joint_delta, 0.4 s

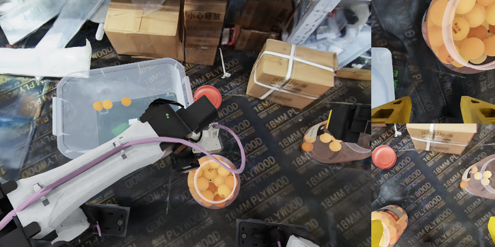R joints -14 78 98 -83 -5 -11, 276 -322 481, 45 -2 -89, -2 -100 1, 94. L joints -46 101 77 -62 12 23, 207 2 275, -11 -20 -97, -93 -33 17, 46. Camera 142 0 844, 26 3 -96, 10 -100 0

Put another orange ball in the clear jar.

L579433424553449536501
